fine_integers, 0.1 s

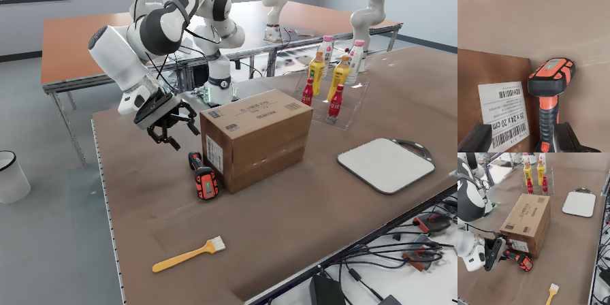R 556 -401 202, 18 47 -87, -9 -87 -49, 57. Camera 1206 -612 665, -70 38 -61, 48 87 0
55611,-40108,20215,-26271,1837,-2025,5667

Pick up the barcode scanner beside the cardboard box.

55864,-40215,17187,-26120,1768,-2011,5643
